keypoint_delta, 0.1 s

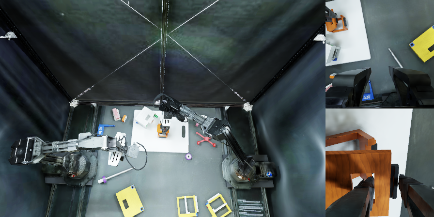R 33 1172 388, -4 84 -54, -3 -54 -84, 22. L -168 1014 225, 24 97 2, -21 7 -98, 33. Camera 1254, 2 91 42, 100 -3 0

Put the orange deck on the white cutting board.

R499496484499500508500528542 L500500500499500495501500504
